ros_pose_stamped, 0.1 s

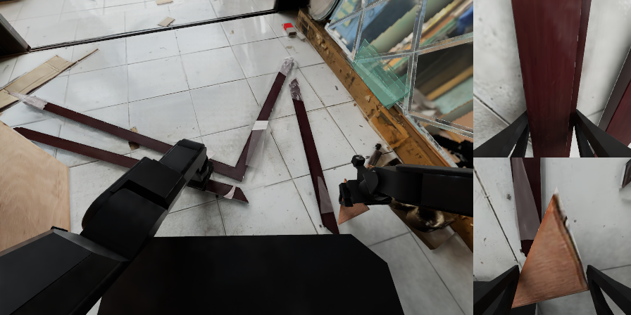R 420 -336 124, 2 0 -100, 4 -100 1, 74. L 526 147 26, -1 -2 -100, 95 -30 0, 47. Base. Camera 215 23 752, 50 0 -87, -1 -100 -1
right_pose: {position: {x: 0.4202, y: -0.3356, z: 0.1244}, orientation: {x: 1.000, y: 0.021, z: 0.010, w: 0.002}}
right_gripper: {position: 0.0743}
left_pose: {position: {x: 0.5264, y: 0.1474, z: 0.0263}, orientation: {x: 0.807, y: 0.591, z: -0.007, w: 0.005}}
left_gripper: {position: 0.0467}
base: {forward: 0.0000, left: 0.0000, turn_left: 0.000}

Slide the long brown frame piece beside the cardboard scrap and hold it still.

right_pose: {position: {x: 0.3702, y: -0.3605, z: 0.1225}, orientation: {x: 0.999, y: 0.040, z: 0.008, w: 0.004}}
right_gripper: {position: 0.0456}
left_pose: {position: {x: 0.5191, y: 0.1402, z: 0.0268}, orientation: {x: 0.816, y: 0.578, z: -0.007, w: 0.003}}
left_gripper: {position: 0.0302}
base: {forward: -0.0001, left: -0.0001, turn_left: 0.000}
